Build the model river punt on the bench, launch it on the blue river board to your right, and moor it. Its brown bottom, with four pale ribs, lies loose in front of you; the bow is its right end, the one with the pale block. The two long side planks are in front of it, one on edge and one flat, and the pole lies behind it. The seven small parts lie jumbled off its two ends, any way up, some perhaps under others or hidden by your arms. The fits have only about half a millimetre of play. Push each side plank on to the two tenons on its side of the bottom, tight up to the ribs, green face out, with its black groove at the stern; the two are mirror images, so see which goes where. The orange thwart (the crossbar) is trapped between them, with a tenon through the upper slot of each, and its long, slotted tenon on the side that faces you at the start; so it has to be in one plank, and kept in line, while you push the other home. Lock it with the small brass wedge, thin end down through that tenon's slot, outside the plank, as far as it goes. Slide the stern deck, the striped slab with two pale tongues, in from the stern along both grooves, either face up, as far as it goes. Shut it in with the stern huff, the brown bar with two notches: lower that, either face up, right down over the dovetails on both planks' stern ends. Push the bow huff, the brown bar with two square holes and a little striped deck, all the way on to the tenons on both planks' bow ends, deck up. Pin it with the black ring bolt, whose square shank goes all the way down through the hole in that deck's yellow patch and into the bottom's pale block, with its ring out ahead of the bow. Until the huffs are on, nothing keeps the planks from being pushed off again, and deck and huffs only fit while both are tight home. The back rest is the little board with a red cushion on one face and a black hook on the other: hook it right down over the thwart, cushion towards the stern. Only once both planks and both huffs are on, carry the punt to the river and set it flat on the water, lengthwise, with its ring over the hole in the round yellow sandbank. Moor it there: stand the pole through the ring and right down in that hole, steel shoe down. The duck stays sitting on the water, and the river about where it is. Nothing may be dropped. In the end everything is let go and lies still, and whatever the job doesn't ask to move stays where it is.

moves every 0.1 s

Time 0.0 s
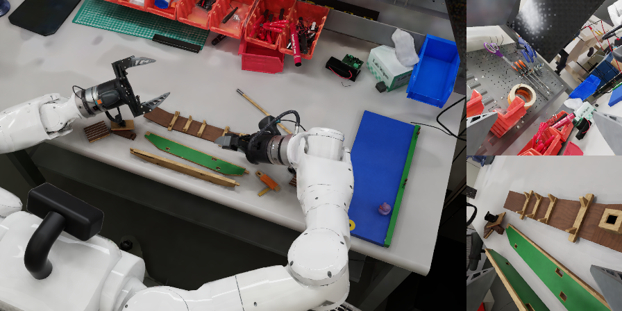C559 R497772424428556541566573517083e538705321 L458740457594470514532570436082e333736394

R495494502503496495500 L500486500
R489489504507491489500 L500473500
R486483506509488486500 L497466497500499505500
R487482505509487486500 L494469495498498511500
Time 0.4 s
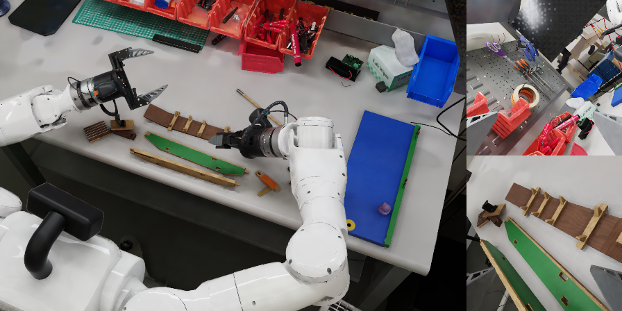C559 R494769425432564537574560531083e537701323 L457731458596476517529570435082e329728392

R489483504508488486500e492474508 L491477492498497515500
R491484502508488487500e492473506 L490487490498496516500
R495486499507488486500 L490495489497496517500
R497487499507489486500 L490496490497497517500
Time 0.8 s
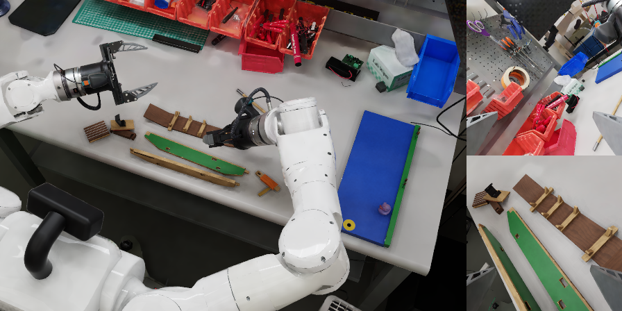C559 R491763426440572534577541549083e535692324 L452727455597500524516572433082e322711386

R498486497507488485500 L490497491497497517500
R500486496506488485500 L489498492497496517500
R503486495506488485500 L489498491497496517500
R506486494506488484500 L489498491497497518500
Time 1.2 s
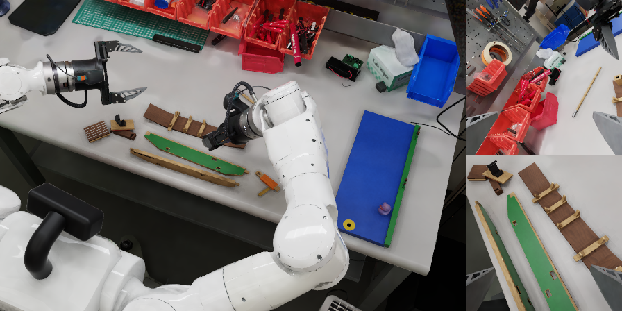C559 R492759424451581531574520564083e532685324 L447728453592527529502570429082e319700380

R508486493505489484500e491476495 L490498491497497517500
R509486493504490485500e490476494 L490498492498496516500
R514485490504490484500 L491499491497497517500
R518483488504489483500 L491499491497497517500
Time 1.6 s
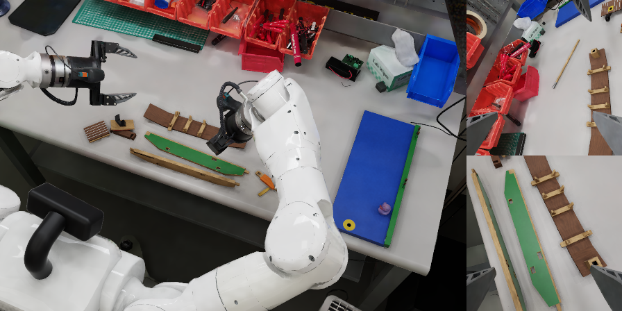C559 R496754421463588530567503574083e530678322 L443730450582548531490566425082e319698378

R520482487503490483500 L491497492498497516500
R521482487502491483500 L491498492497497516500
R523481485502491483500 L493497492497497515500
R525479483501491483500 L496493493497496512500
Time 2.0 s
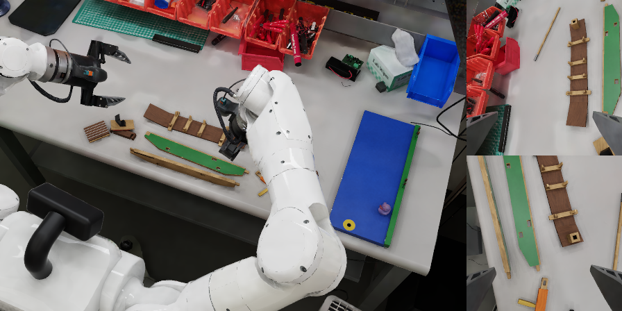C559 R507747414484594529553484583083e526670316 L437731447562571533478557421082e327716393

R517485488501495489500 L499495494498498508500
R517485489501496490500 L497500495498499509500
R523483484500496488500 L492503496497497512500e515486516
R521482485500496489500 L494502496497498510500e511482512
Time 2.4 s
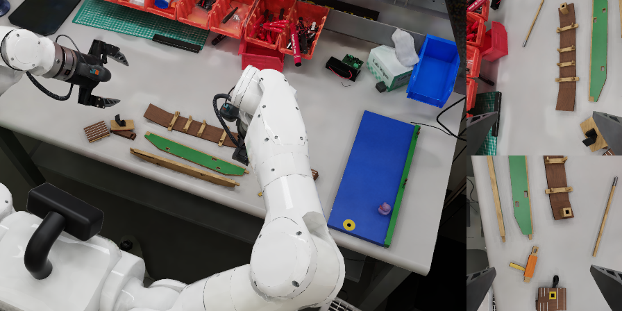C559 R515741409497596528544476586083e524665310 L435731445551580533472551419082e334714401

R519483486500497490500 L494503497497498510500
R518485485499497491500 L494503497497497510500
R516486487499498492500 L494503497498498509500
R513488490499499493500 L494504498498498507500
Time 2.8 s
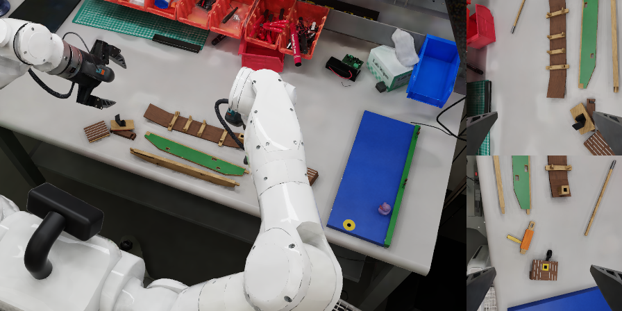C559 R521735404508596527538472588083e522662305 L433732444539586532469545416082e336703402

R510491492500499495500 L495503498498498505500
R505495496500499497500 L493503497498498509500
R502499498 L491503496497497512500
L491503498498497512500
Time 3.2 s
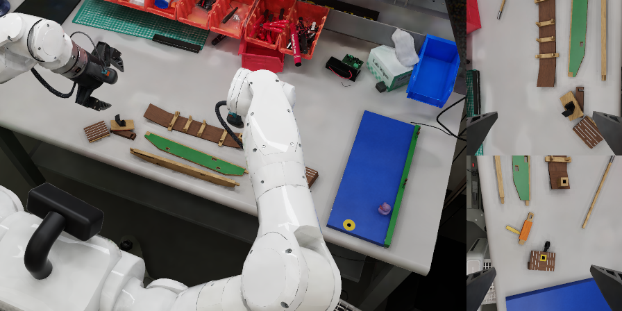C559 R523733402511596527536471588083e521661304 L430732442527591530466538414082e338692401

L494503500499498506500
Re495495499 L494502499498498506500
Re495495499 L493502497498497508500e510472494
L492501497498497510500
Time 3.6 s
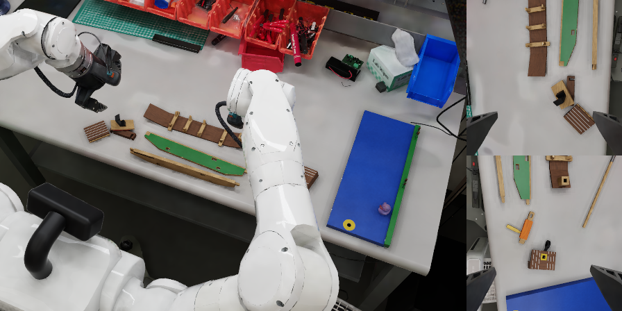C559 R523733402511596527536471589083e520660304 L428733441517594528464532412082e342682400

L493502499498497509500
L496501500499498505500
hold
hold
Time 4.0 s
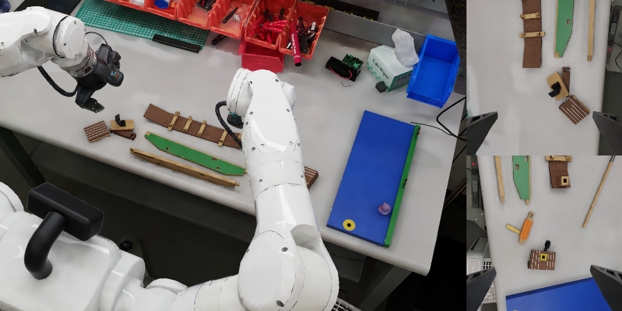C559 R523733402511596527536471589083e520660304 L427734441511596527464529411082e345677399

hold
hold
R491508504499500502468
R483517509498500504468
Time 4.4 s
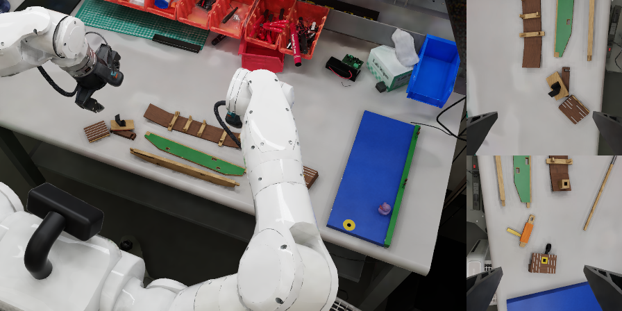C559 R521735403509596527537472589063e520660305 L427734441511596527464529411082e345677399

R477523512497499505480
R476525513497499505500
R478523512498500505500
R478524512498500505500
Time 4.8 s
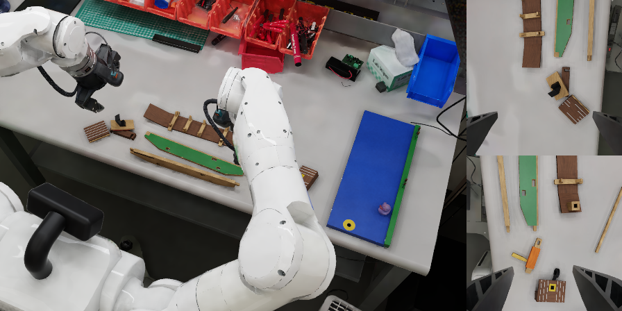C559 R512744408503597524538477590051e520662313 L427734441510596527464529411082e345677399

R476524513497500505500
R476524512497500505500
R476524512497500505500
R476526513497499506500
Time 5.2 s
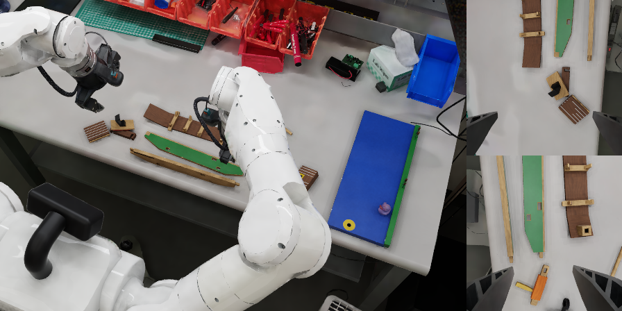C559 R503753413495598520539483590051e520665322 L427734441510596527464529411082e345677399

R477525513497499505500
R476525512497500505500
R475525513497500505500
R476524512497500505500
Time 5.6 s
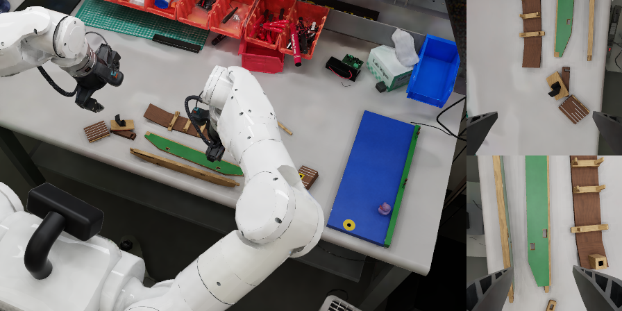C559 R495762418489598517540488591051e519669331 L427734441510596527464529411082e345677399

R476525512497500505500
R476525512497500505500
R477523511497499505500
R485515507498499503500
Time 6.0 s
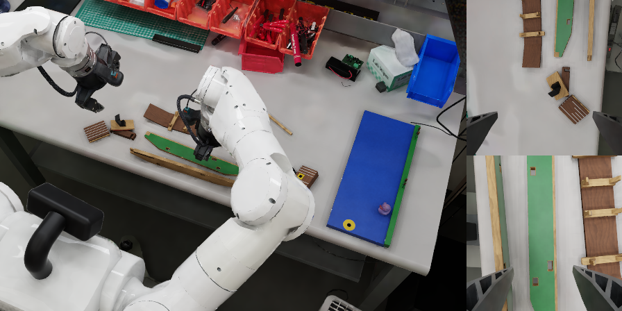C559 R485771423482598513540495591051e517675340 L427734441510596527464529411082e345677399

R488512506499500503500
R488511507499500503500
R488511506
R490509505499500502500
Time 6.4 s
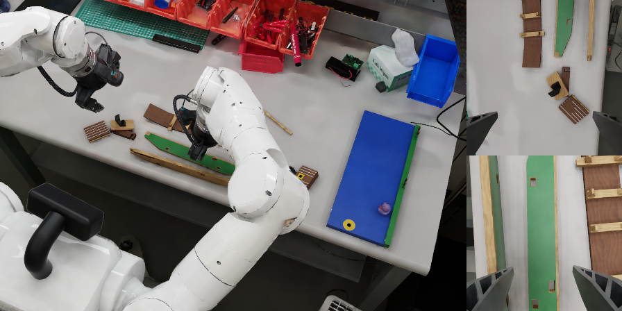C559 R481775425480597512540497591051e516678344 L427734441510596527464529411082e345677399

R492507504
R494506504499500502500
R494505503
R494505503
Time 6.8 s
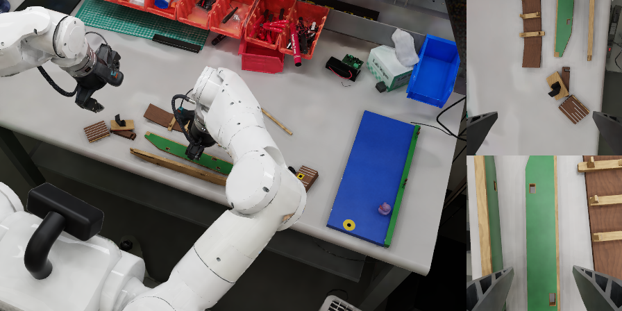C559 R479778426477597511540499591051e515680347 L427734441510596527464529411082e345677399

R493505503499500501500
R495504503
R497503501
R498501500
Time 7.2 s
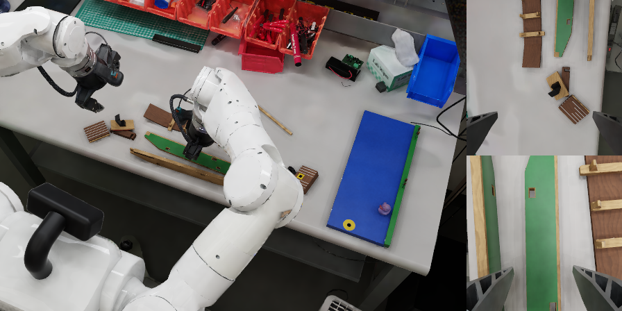C559 R477779427477597510540500591051e514681348 L427734441510596527464529411082e345677399

hold
hold
R497507501
R496514502
R496514501
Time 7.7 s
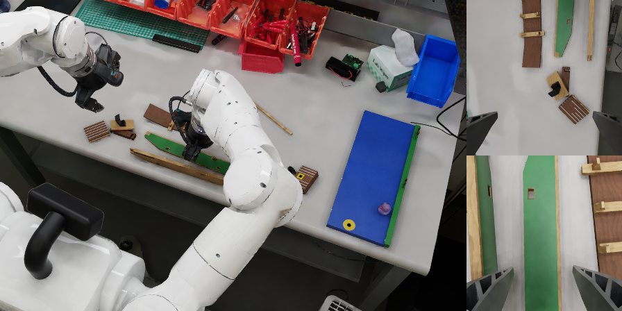C559 R476782428477597511540500591051e514683349 L427734441510596527464529411082e345677399

R497511500
R498510501
R498509501
R498508500
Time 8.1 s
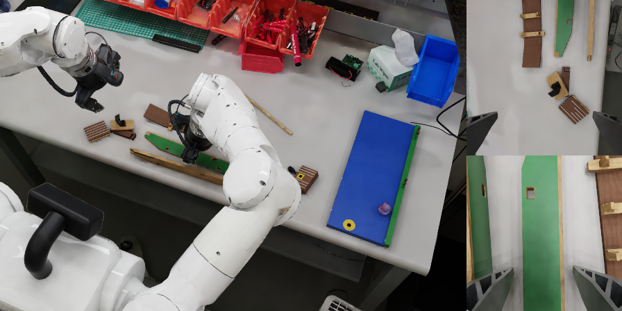C559 R475786428477597510540500592051e514684351 L427734441510596527464529411082e345677399

R499507500
R499507500
R499507500
R499505500
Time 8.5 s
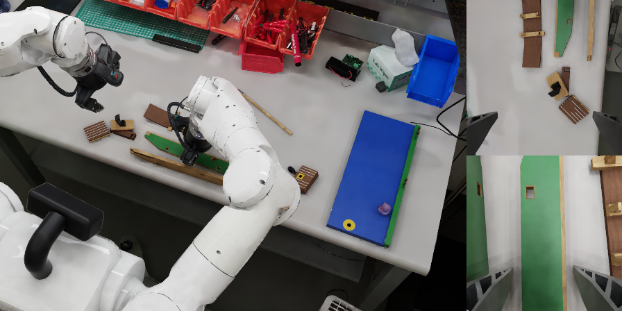C559 R475788428477597510540500592051e514686351 L427734441510596527464529411082e345677399

R500503500
hold
hold
R501501500500500501460
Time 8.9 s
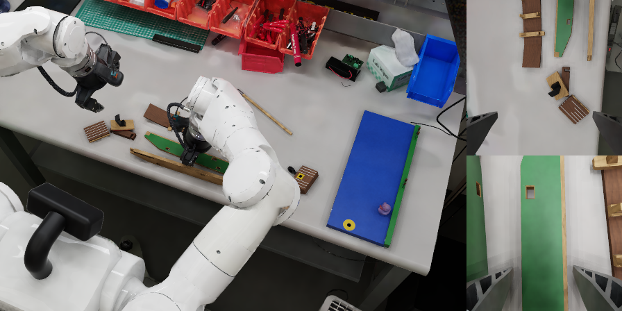C559 R474789428476597510540500592045e514686351 L427734441510596527464529411082e345677399

R501501500500500501460
R501500500500500500463
R501500499500500500463
R501500499500500500463
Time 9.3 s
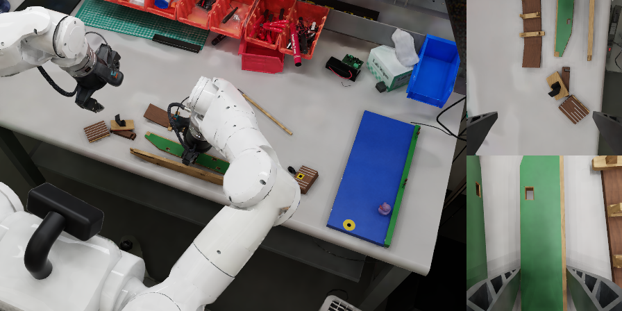C559 R475789428476596511540500592038e514686351 L427734441510596527464529411082e345677399

hold
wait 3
L512505502495498495460
L525509505490496490460
R500494501 L531512508487495488460
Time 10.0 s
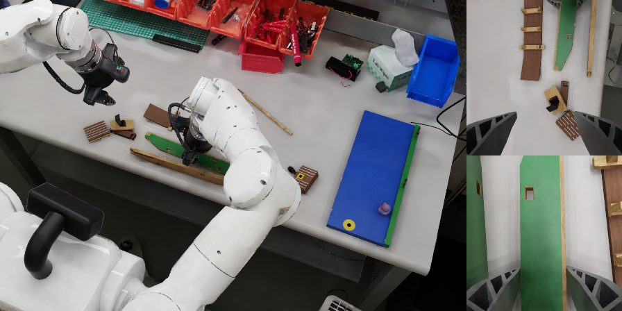C559 R475789428476597510540500592038e514686351 L433736442518597518470523408044e347679402

R500487501 L532511509486495487470e512505511
R501480504506499500490 L533511509485495488482e514502510
R502476507512497500490 L531512510485494489493
R503478507516496500490 L531514510485494490500
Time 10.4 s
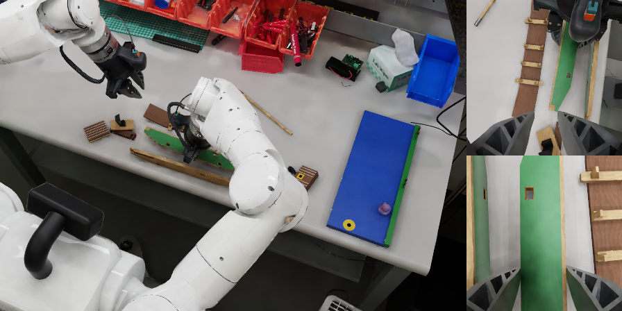C559 R476782429476595520538490592038e517683346 L446741445534594499480507402020e353682407

R504481508517495500490 L532512510485494489500
R503484507517495499490 L533511509485495490500
R504485508518496499490 L532511509484495490500e526506512
R503485507518496499490 L533511509484496491500e530506512
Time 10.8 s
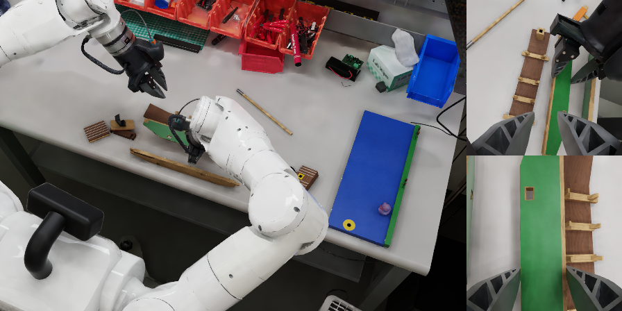C559 R477776433476588541531466589038e525681336 L460745447548586481485487402020e362687413

R504486506518496498490 L530515512484495493500
R504488506517496497490 L532518507483496493500
R504489505516496497490 L533517505485496493500
R502493503510498498490 L521511504491498496500
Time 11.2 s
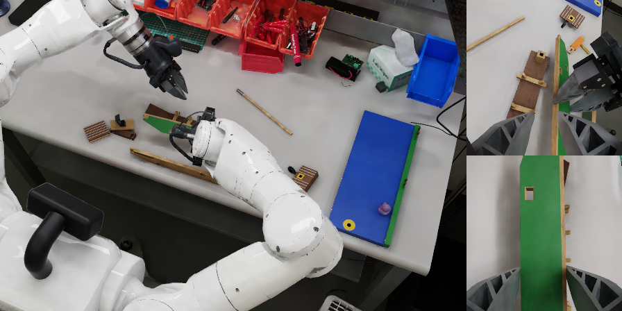C559 R479772435477577559524446580038e530683328 L472752449556576466489467406020e374693417

R503493504511499498490 L508504502497499498500
R504489508515498496490 L502499502
R504490506517497495490 Le502494499
R503490505517497495490 Le503493499
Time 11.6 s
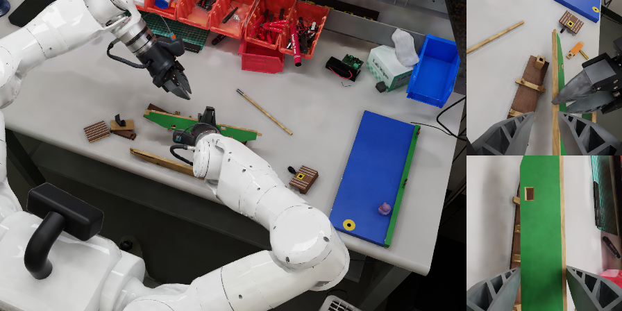C559 R481767439480564574517428567038e532685323 L473752450557574465489465407020e376694418

R503491505516498495490
R503491506516498495490
R503491507516499495490
R503492507516500495490
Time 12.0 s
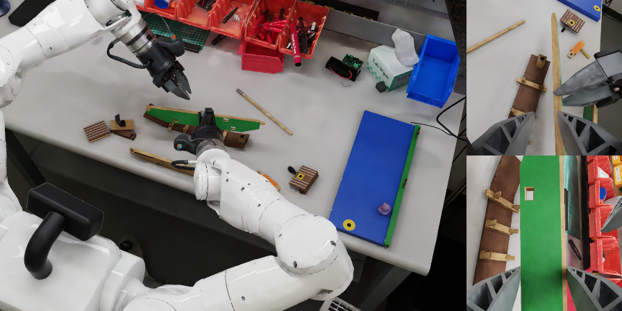C559 R482762442483545587510413547038e535689322 L473752450557575466489466407020e377693418

R501497503509500497490
R498500503504500498490
R498495507504500498490
R497495508505499498490
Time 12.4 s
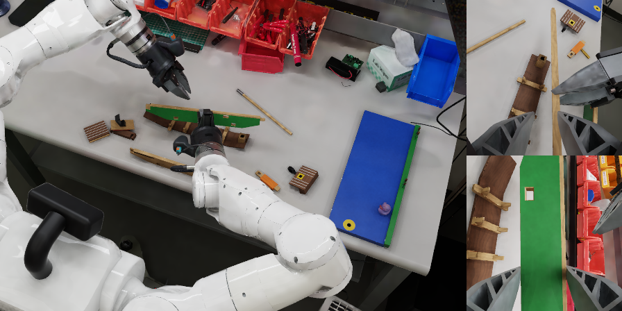C559 R482762444484539591506409540038e535691323 L473752450557575466489466407020e377693417

R498494508505500498490
R498496507504500498490 Le503494499
R496495507504500499490 Le503494499
R498496506503500499490
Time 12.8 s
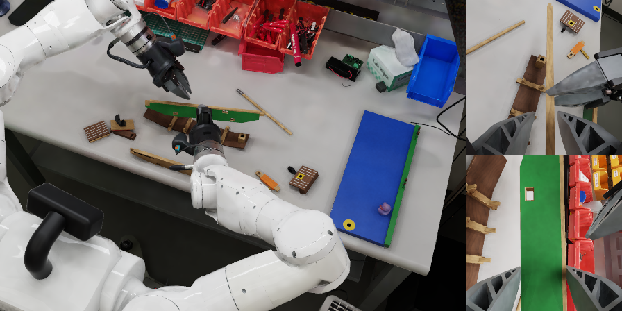C559 R482760446485535593504407536038e534692326 L473752450557575466489466407020e377691417

R498497503
R499497502
R499497502
R499497502
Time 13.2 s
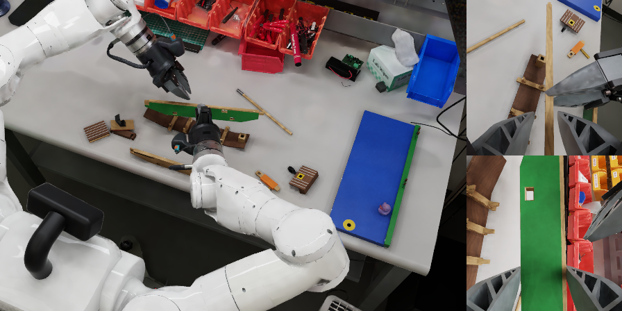C559 R481760446485534593504406535038e534692326 L473752450557575466489466407020e377691417

R499497502
R500499501
hold
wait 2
L505504496
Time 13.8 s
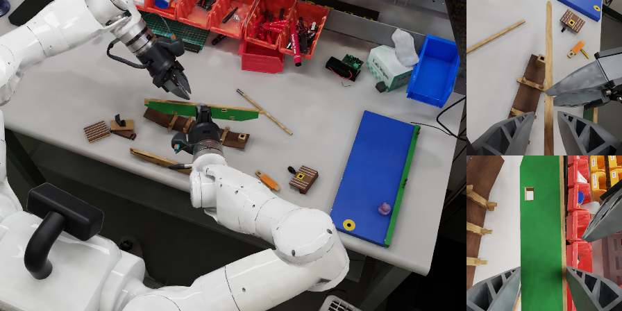C559 R481760447485534593504406535038e534692326 L473752450557575466489466407020e377691417

L508508493
L507508491
L506507494
L505506496
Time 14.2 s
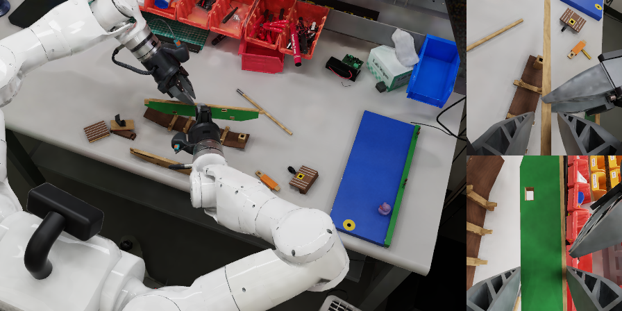C559 R481760447485534593504406535038e534692326 L476755448557575466489466407020e377692417

L505506497
L505505496
L504504497
L503504497
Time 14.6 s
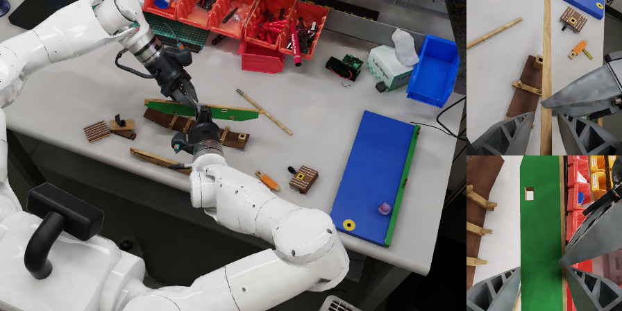C559 R481760447485534593504406535038e534692326 L477757447557575466489466407020e378693418

L503504497
L503503498
L502501498
hold
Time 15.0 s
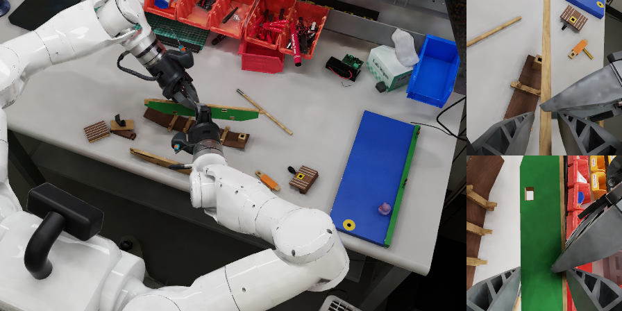C559 R481760447485534593504406535038e534692326 L478758446557575466489466407020e378693418

hold
L500499500500500500481
L500499500500500500481
L500499500500500500492
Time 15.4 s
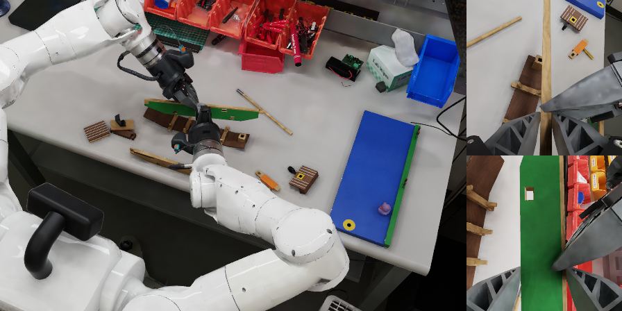C559 R481760447485534593504406535038e534692326 L478758446557575466489466407009e378693418

L500499500500501500492
L500500500500501500492
hold
hold
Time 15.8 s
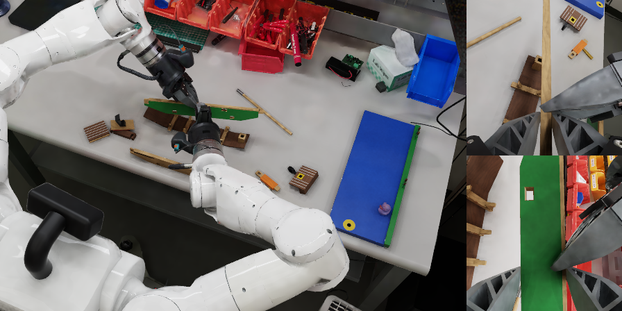C559 R481759447485533593504406534038e534692326 L478758446557575466488466407009e379693418

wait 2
R500500500500500500514
R500500500500500500509
R500500500500500500507
hold
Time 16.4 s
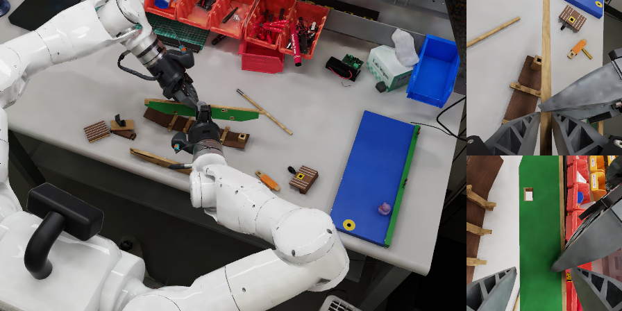C559 R481759447485534593504406534046e534692326 L478758446557575465488466407009e379693418

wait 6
R503496487
R507492473499500500500
R521494473493500499500
R532497480488500498500
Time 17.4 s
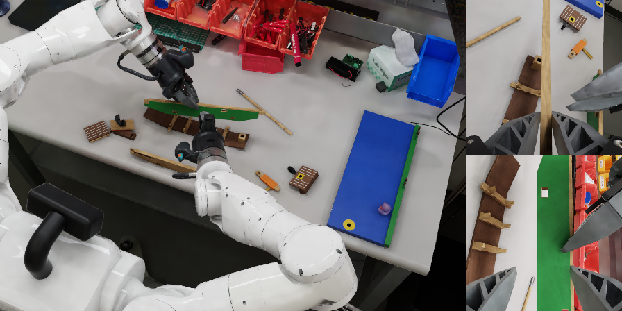C559 R485760437484542589503410542046e536689316 L478758446557575466488466407009e379694418

R534494487490501498500
R535495491490502498500
R537500492487501498500
R532498495489501498500
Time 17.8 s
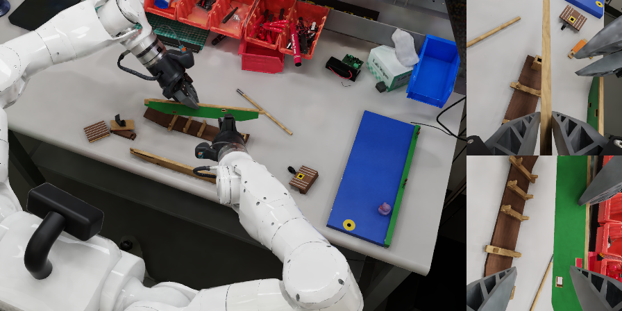C559 R498761433485557580501419558046e535683307 L478758446557575466488466407009e379694418

R533498496490501497500
R534502493487500497500
R531501495489501498500
R530500496489501498500 L497500500501500500492
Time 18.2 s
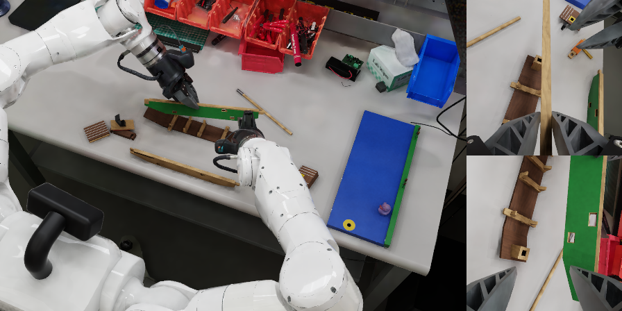C559 R510762430487571569498430571046e534680306 L478758446557575466488466407009e378693418

R533505493486500498500 L494500500502501499492
R531502496489501497500 L495500500
R530502496489501497500 L496507493504503499492
R532505493486500498500 L496513487507505498492
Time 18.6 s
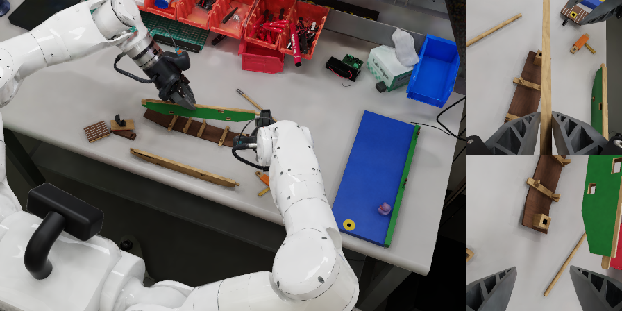C559 R521764426489583555496445583046e532676311 L476761446557576468485471405009e374694417

R530504495489501498500 L496511485506505498492
R530505495488501498500 L497513482508507498492
R531507492485500498500 L496518479510508497492
R529505495488500497500 L496517479508507498492
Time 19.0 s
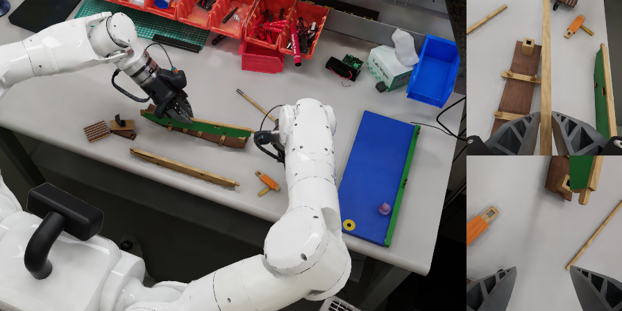C559 R534766423491592538495461592046e529675318 L474767440557578473476484404009e367694416

R513503499495500498500 L495519479508507498492
R503501500 L496521480509507498492
L496518481506506499492
L497516485504505499492
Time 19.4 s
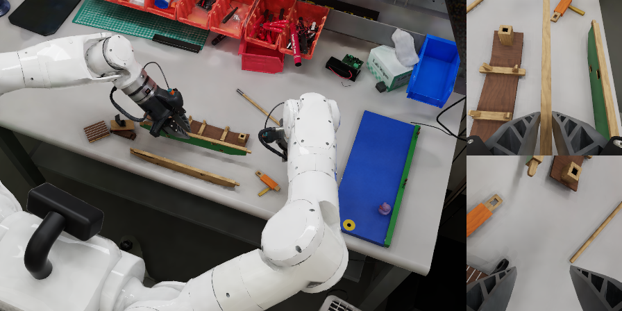C559 R536766423493593536494464593046e528675321 L472774434556579476469493405009e362696415

L498515490504504499492
L498514491503503499492
L500507493
L500507496
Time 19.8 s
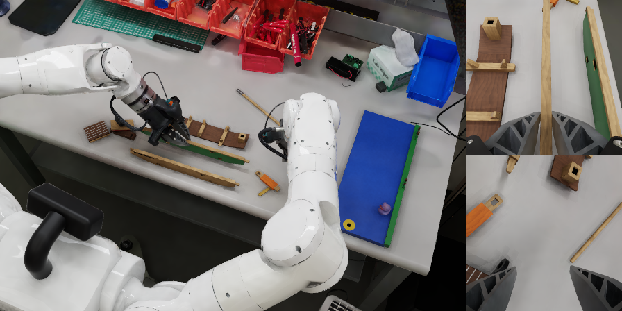C559 R536766423493593536494464593046e528675321 L471779431557579477465498406009e360697415

L501507498
L500509498
L501507498
L501507498
